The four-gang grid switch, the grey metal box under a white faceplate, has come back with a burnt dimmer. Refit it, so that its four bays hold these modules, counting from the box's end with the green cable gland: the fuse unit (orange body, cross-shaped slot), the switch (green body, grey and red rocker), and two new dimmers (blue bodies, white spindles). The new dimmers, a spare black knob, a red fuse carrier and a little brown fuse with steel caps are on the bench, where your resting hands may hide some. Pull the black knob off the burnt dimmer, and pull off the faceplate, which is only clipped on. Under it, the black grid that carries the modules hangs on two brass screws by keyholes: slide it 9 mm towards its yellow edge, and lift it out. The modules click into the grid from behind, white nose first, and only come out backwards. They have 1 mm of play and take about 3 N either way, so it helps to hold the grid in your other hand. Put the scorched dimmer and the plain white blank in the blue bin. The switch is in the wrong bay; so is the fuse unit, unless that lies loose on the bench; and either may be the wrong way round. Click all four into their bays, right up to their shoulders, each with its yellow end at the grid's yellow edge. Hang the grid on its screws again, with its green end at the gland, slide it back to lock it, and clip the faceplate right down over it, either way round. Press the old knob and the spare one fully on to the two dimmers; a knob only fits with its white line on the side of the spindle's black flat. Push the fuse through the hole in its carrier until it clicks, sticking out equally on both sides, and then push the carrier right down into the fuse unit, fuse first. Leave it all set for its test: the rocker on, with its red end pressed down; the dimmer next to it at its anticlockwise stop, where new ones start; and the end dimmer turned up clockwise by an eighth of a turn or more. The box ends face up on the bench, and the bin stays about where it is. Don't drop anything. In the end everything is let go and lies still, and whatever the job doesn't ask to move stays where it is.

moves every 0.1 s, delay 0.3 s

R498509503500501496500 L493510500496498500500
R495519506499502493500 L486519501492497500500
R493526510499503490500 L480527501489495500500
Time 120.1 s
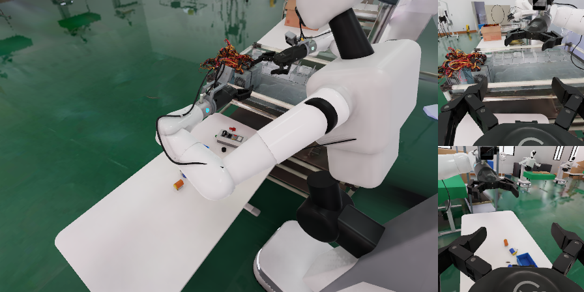C546 R541613472414513450449490585097e664613491 L525615451556509583582507444097e498616329

R493530511499504488500 L478529501488495500500
R493525510500503490500 L480526500490495501500
R494526510500503490500 L480525501489495500500e495485495
R492529511499504489500e497489506 L478529501487494500500e494484497
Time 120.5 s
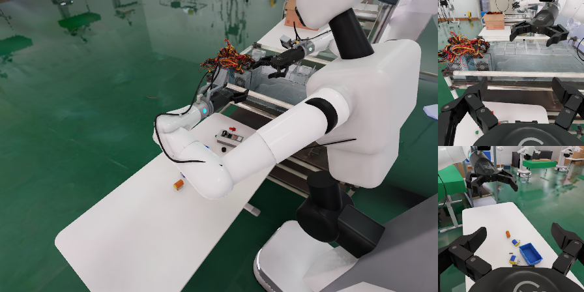C546 R539622475415522452451498587097e664612492 L519623452552518584585499447097e497614328

R493526509500504491500e498490505 L479523501490494500500
R494526511500504490500 L481524501490494501500
R493531513500505488500 L479528501487493500500
R493524509500504491500 L483521501490494501500
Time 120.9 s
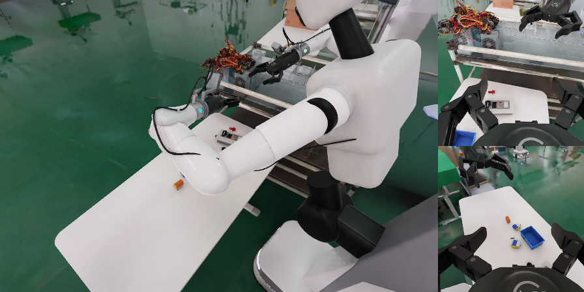C546 R536634479417536457456507590097e661609494 L510635453545533583589490456097e495609328

R493523508501504492500 L483521501491494501500
R491529511500505489500 L480526501488492500500
R493523508500504491500 L484520502490494501500
R492522508501504492500 L486519503491494501500
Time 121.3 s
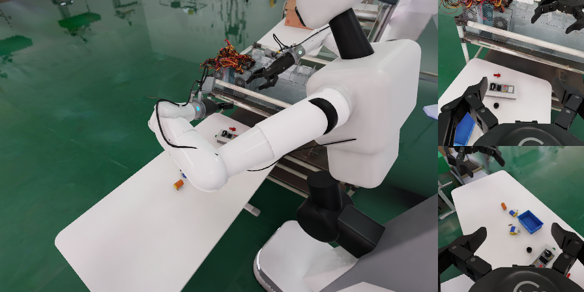C546 R534646484421548462465514592097e658607496 L503644453537545581593483467097e493606329

R492529511501506489500 L482525503488492500500
R493521507501504492500 L486519501491495501500
R492520507502504492500 L487517502492494502500
R492528510502507489500 L484525501488491501500
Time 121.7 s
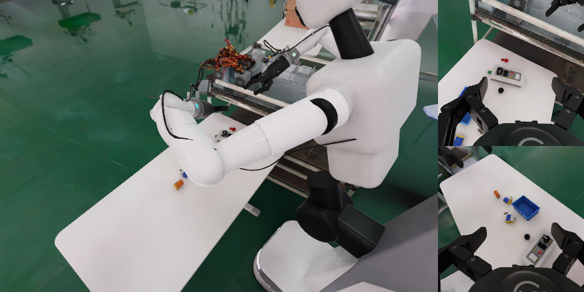C546 R531656488425558468473519595097e654606498 L496653453529557577595478480097e492603331

R493519506502503493500 L488518502492495501500
R492519506502504493500 L488517502492494501500
R492529511502508489500 L483526500487489501500
R490531510504508488500 L482528502486489503500
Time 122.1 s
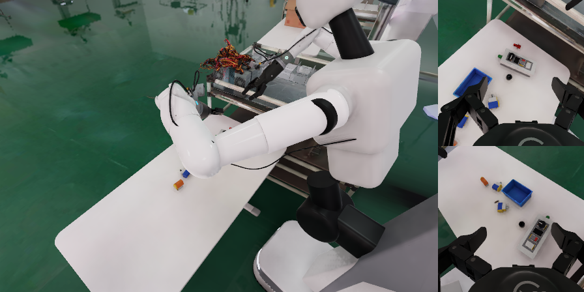C546 R529667492432569475484520597097e647604499 L490662454521568570597477494097e490601337

R489529510504508488500 L482527502487490503500
R489528509504508489500 L482528500487490503500
R490528508504509489500 L482528499487489503500
R491527507505509489500 L483528498487488504500
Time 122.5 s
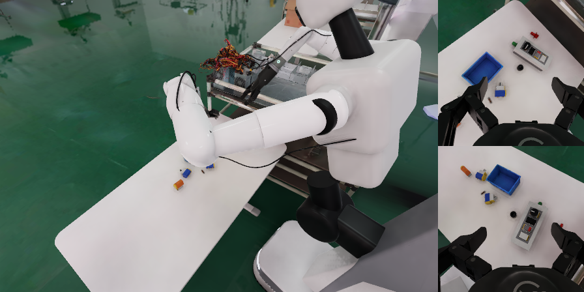C546 R526678497441579484499519598097e639604500 L483671454510579560597478513097e488599344

R491525507505509489500 L484527498487488504500
R494515503503505493500 L491516499492494503500
R495511501503504495500 L493513499494495502500
R496512504503506494500 L490516497493493502500
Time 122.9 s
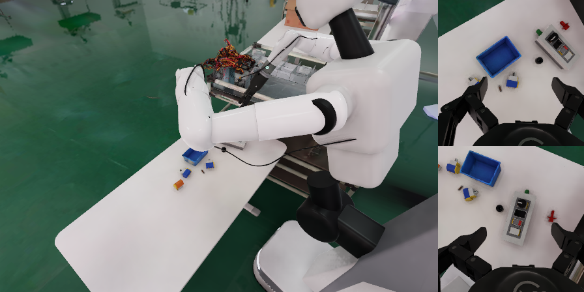C546 R523690502453588497518512598097e625603499 L475683453497589545593485535097e487598357

R495512502503505494500 L492516498493494503500e502494519
R495508501503504496500 L494511499495496502500e501493514
R498507501502503497500 L495508500497497502500
R498506501502502497500 L496508500497496502500
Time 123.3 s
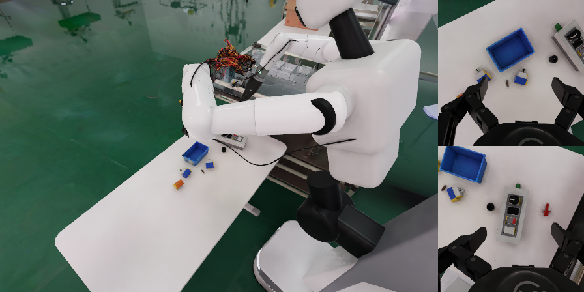C546 R522695504461592505527506596097e615603497 L472690452490593535589492545097e488598366

R498505502502502497500 L497508499497497502500
R498504500501502498500 L497507498497498501500
R499504501501503498500 L497507497497498501500
R499505502502503497500e490493497 L497507498497497501500
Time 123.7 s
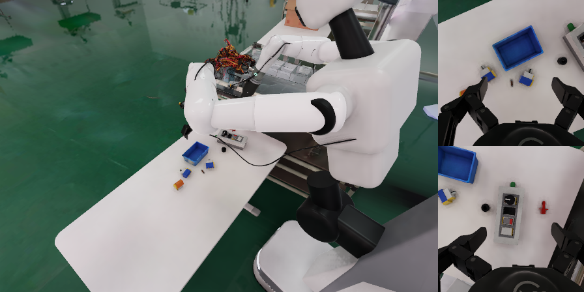C546 R521698505466593509532502595097e609602495 L470693452486594530586497551097e489596371

R499504500e491492498 L498505499498498501500e501493507
R497500499 L499503499e499493503
hold
hold
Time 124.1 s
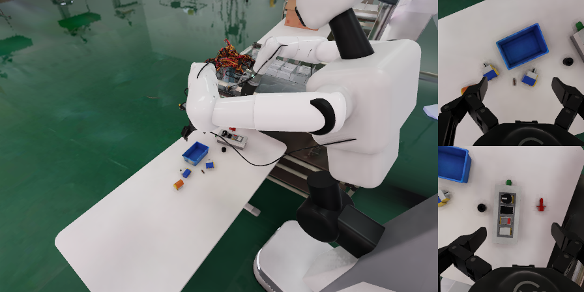C546 R521700506469594512536499593097e606601494 L469696451484595525584500554097e490597374

hold
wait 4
R496508499501499502460
R493517498501498504460
R491528497501497506460
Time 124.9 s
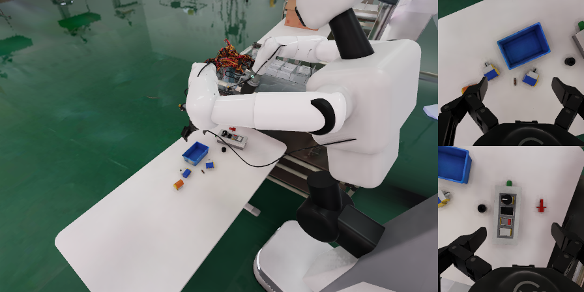C546 R520700505469594513536499593097e606602493 L468696451483595525584501554097e490595375

R489532498502496508477
R493525497502497506489
R494523498502498504500
R490522499502497505500
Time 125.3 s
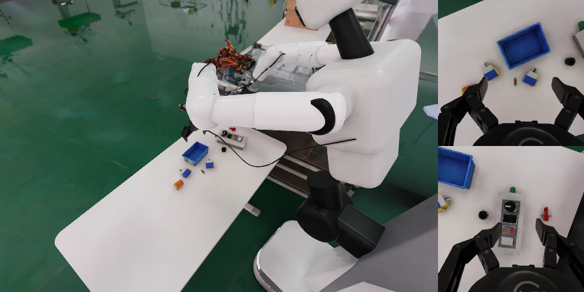C546 R515709504460591513531500595047e609608493 L468696451483595525584501554097e490595375

R494524497501497504500
R496519499501498504500
R497515501501499503500
R499514501
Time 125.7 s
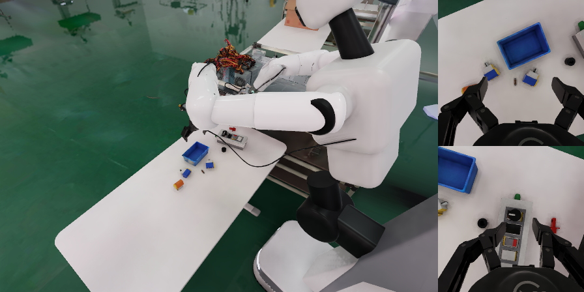C546 R511718503454588513527500596044e613616490 L468696451483595525584501554097e490595375

R499511501501500501500
R498508499
R499508499500499501500
R498508500500499502500
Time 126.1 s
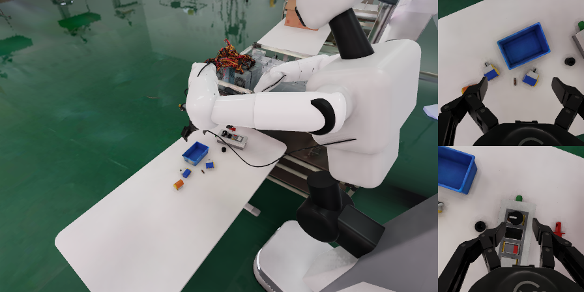C546 R510723503451586514527499596044e614620489 L468696451483595525584501554097e490595375

R499509499
R501507500501500501500
R500503500
Re499497502
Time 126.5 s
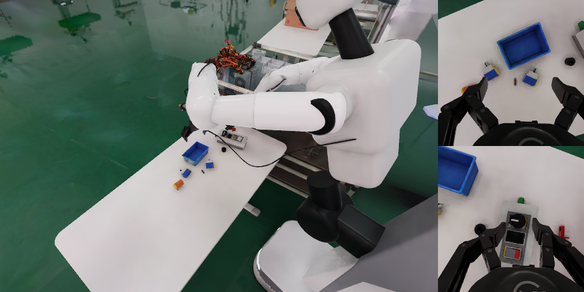C546 R509725503449585514526500597044e615622488 L468696451483595525584501554097e490595375

Re499496503
R501499503
R501500502
hold
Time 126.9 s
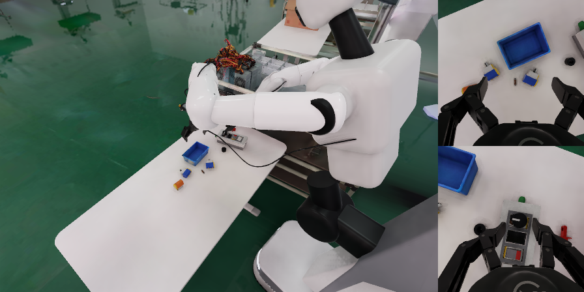C546 R508727502448584514525499597044e615622487 L468696451483595525584501554097e490595375

hold
hold
hold
hold
hold
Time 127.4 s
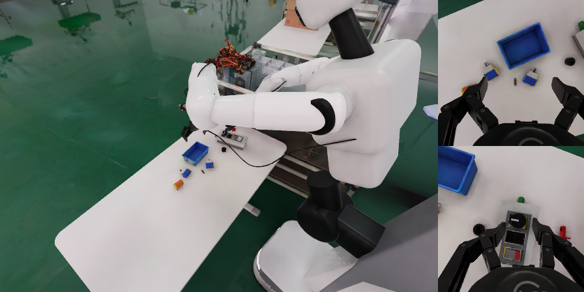C546 R509727503448584514525499597044e615622488 L468696451483595525584501554097e490595375

hold
R499508501
R498515501500500499500
R498517497
R496510495
R497509497
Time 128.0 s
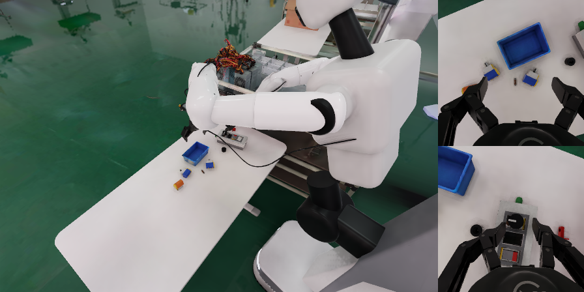C546 R509729505449585515526498597044e615623487 L468696451483595525584501554097e490595375

R497509498
R497509497
R497508496
R497508496
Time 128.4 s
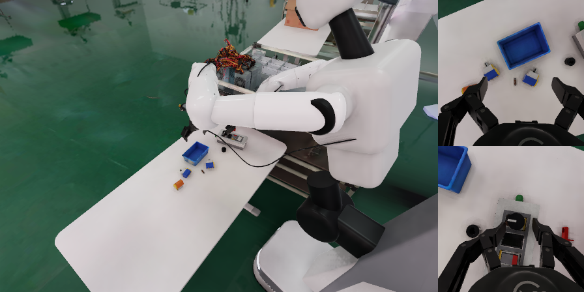C546 R508733505449585515526499597044e613624485 L468696451483595525584501554097e490595375

R498508496
R498505496
R499503497499500500469
R498501497499500500469
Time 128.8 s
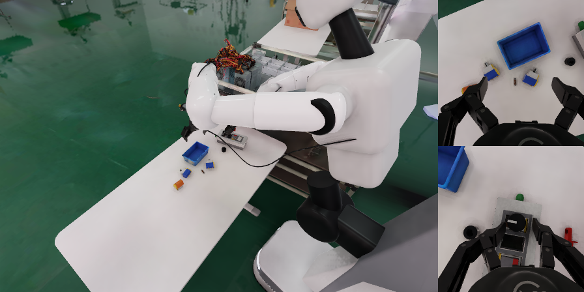C546 R507736505449585515526499597044e611625483 L468696451483595525584501554097e490595375

R498500498500500500480
R499500498500499500485
R499500498500499500485
R499500499500500500485
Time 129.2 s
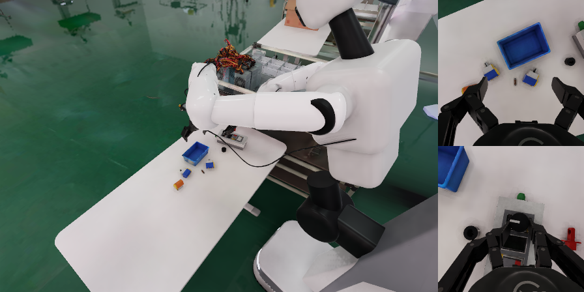C546 R507737504449585514526499597029e610626483 L468696451483595525584501554097e490595375

hold
hold
hold
hold
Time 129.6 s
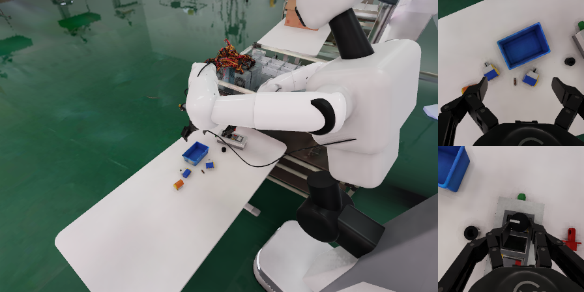C546 R507737504449585514526499597029e610625483 L468696451483595525584501554097e490595375

R499494500
R498488500
R499481500
R500476499500498500490
R505482487500494500490
R509490476500492500490
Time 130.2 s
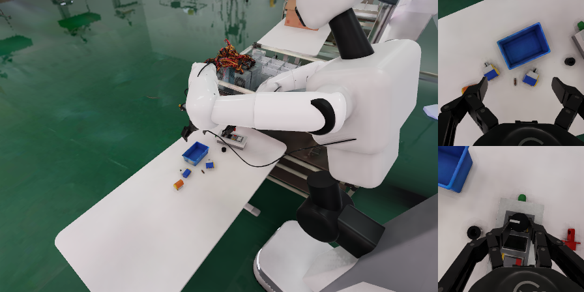C546 R506733503449585514525499597029e611624484 L468696451483595525584501554097e490595375

R512497471500491499490
R512505472500492499490
R511510471500493500490
R512514468500493500490
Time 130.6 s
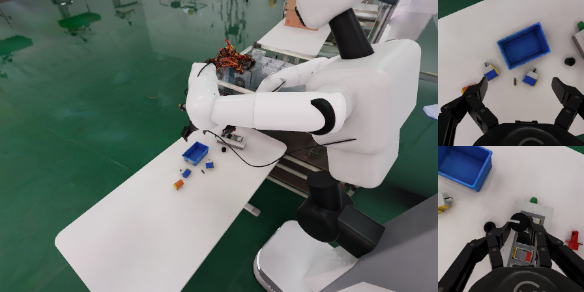C546 R507727494448585509516500599029e614622487 L468696451483595525584501554097e490595375

R508509480500496500490
R507511482500496500490
R507516477501495500490
R510522470500494500490
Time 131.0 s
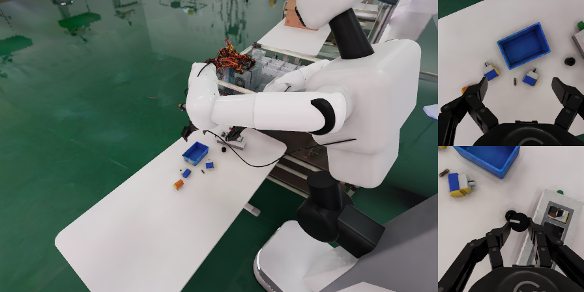C546 R511731482447585503505500600029e618625486 L468696451483595525584501554097e490595375

R505514479499495500490
R504514485500496500490
R502516488500496501490
R505518484500495500490
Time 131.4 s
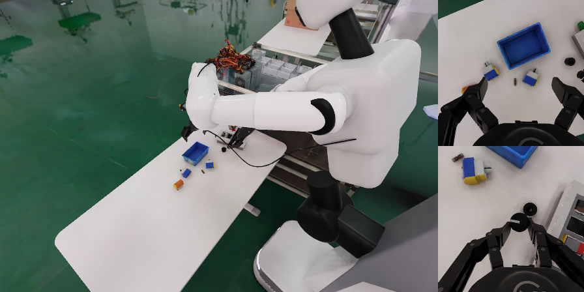C546 R514737472447585499498499600029e620629484 L468696451483595525584501554097e490595375

R504513490500497500490
R501511493
R501512497499499500490
R501510497
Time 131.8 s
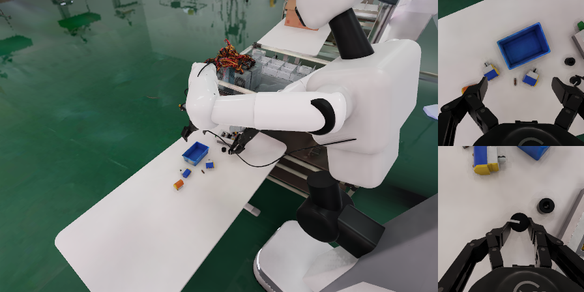C546 R515743467447584496491499600029e620632481 L468696451483595525584501554097e490595375

R500506499500499500490
R500506499
R501507500
R500507501
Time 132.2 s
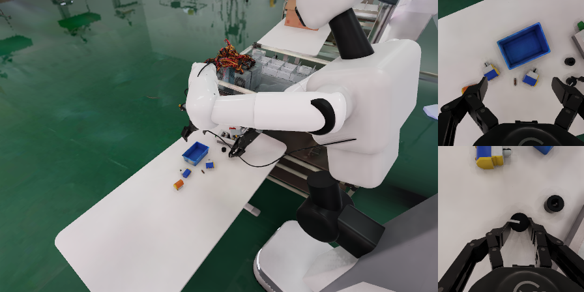C546 R515747465447585495489499599029e619633480 L468696451483595525584501554097e490595375

R500508500
R500505500
R501502499
hold
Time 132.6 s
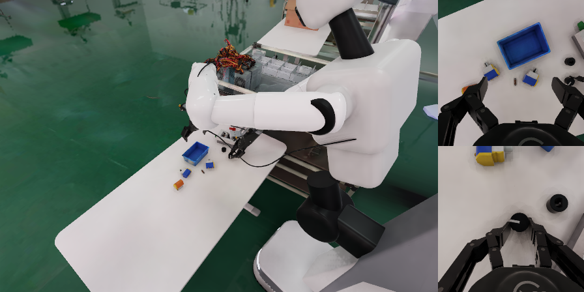C546 R515750466447584495488499599029e618633479 L468696451483595525584501554097e490595375

hold
R500500500500501500515
R500500500500501500515
R501500500500500500512
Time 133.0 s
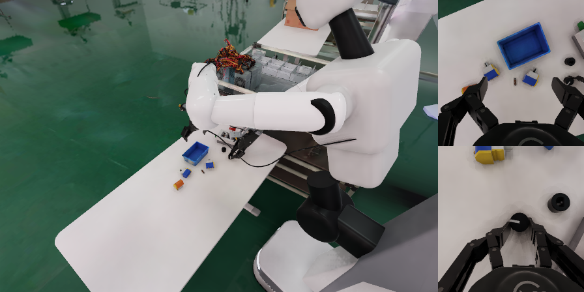C546 R515750465447585495489499599029e618634479 L468696451483595525584501554097e490595375

hold
hold
hold
hold
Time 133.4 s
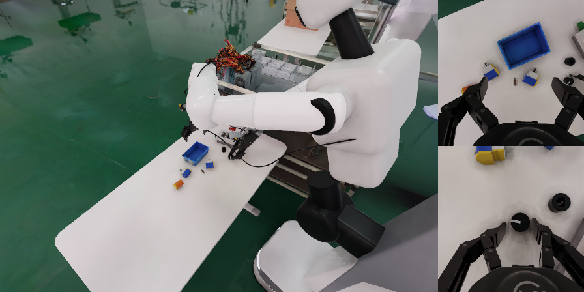C546 R515750465447584495489499599042e618634479 L468696451483595525584501554097e490595375

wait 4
R502491500
R504481501
R499474504500503500500
R493472506501507499500
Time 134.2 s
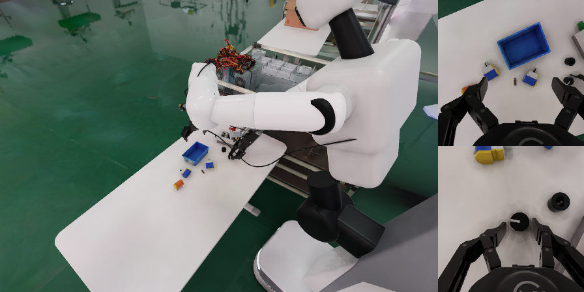C546 R516750465447584495489500599042e619634479 L468696451483595525584501554097e490595375

R492472514501511498540
R493473523501514497540
R499481532501514497540
R504489533501512498523
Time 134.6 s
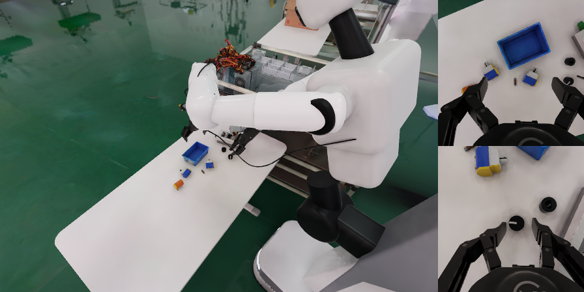C546 R515739467448585500500501600055e620632481 L468696451483595525584501554097e490595375

R508495532500511498512
R508499532500510498500
R506501530500510498500
R506503525500509497500
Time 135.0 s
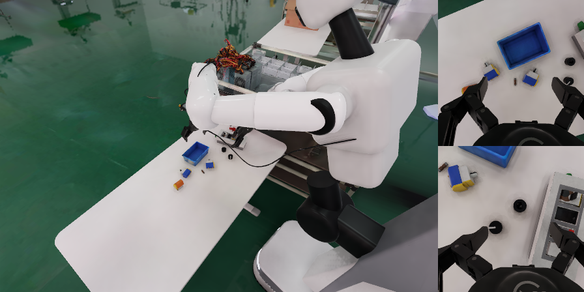C546 R515733479451587509517500598095e618630482 L468696451483595525584501554097e490595375

R504501519500506498500
R501500511499504499500
R501502510499504499500
R499502510500504499500
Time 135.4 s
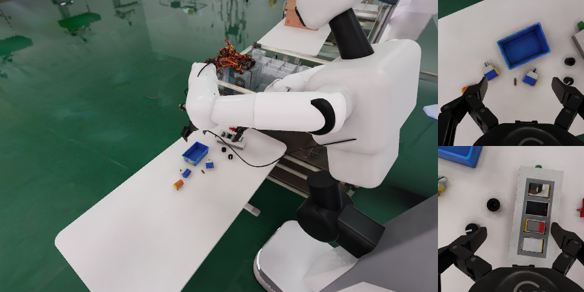C546 R518734491456589515531499595096e617629483 L468696451483595525584501554097e490595375

R498501507500504499500
R498501506500503499500
R498501507500503499500
R499501507500503499500
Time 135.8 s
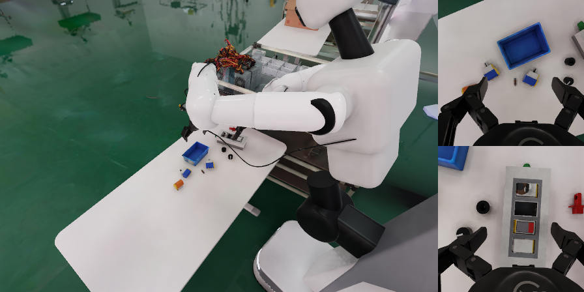C546 R519735495458589517536499593096e615628483 L468696451483595525584501554097e490595375

R498501506499503499500
R499501503
R498499500
R498499498
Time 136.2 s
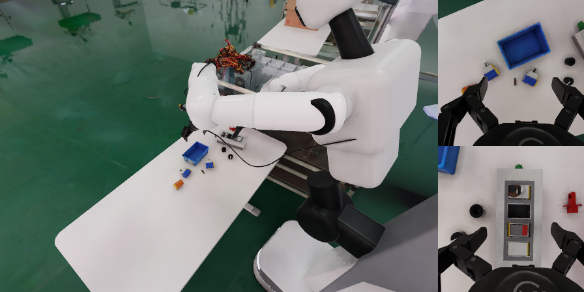C546 R519736498461590519541499591096e613628482 L468696451483595525584501554097e490595375

R498499498
R498499499
R498499499
hold
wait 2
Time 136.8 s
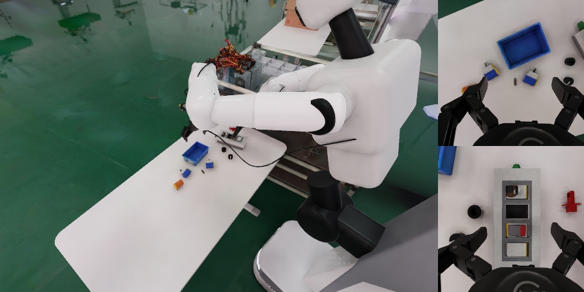C546 R519736499461590519541499591096e612628482 L468696451483595525584501554097e490595375

hold
R498506500501500501500
R496513499501499502500
R498516498
R499514499
R499511499
